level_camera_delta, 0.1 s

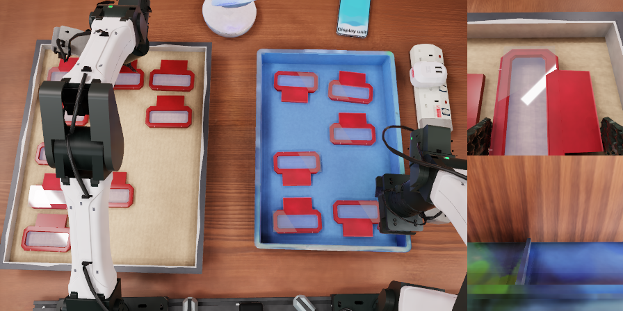R 281 871 159, -14 99 -2, -3 -2 -100, 60. L -328 840 452, -75 66 4, 6 1 100, 70. Camera 888, -1 95 30, 100 1 0

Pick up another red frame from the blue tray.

R500500500500500500499 L500502499500500499485
